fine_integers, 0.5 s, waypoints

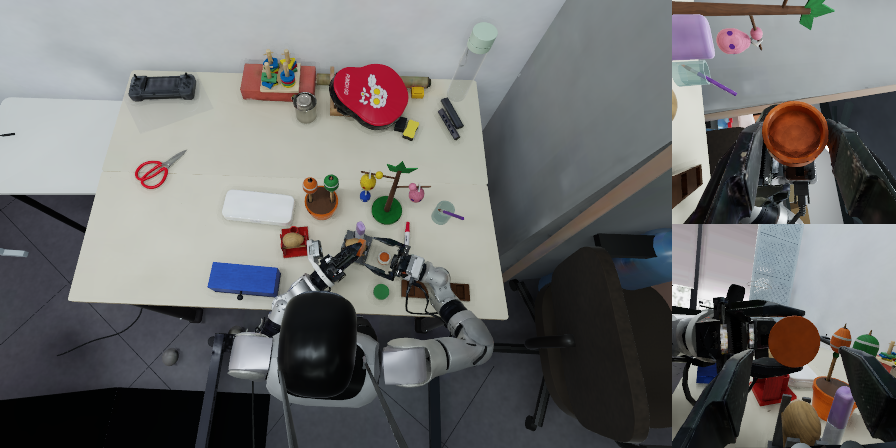R 245 -89 167, 23 93 29, 93 -30 23, 61. L 252 -55 171, 63 -73 26, -17 20 96, 41. Camera -5 -18 1004, 35 2 -94, 6 -100 0
24498,-8926,16705,-10646,-10551,-17263,6065,25186,-5470,17119,12459,4625,6061,4123

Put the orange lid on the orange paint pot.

25060,-6610,17192,-10667,-10532,-17264,5950,25193,-5468,17122,12473,4611,6080,0
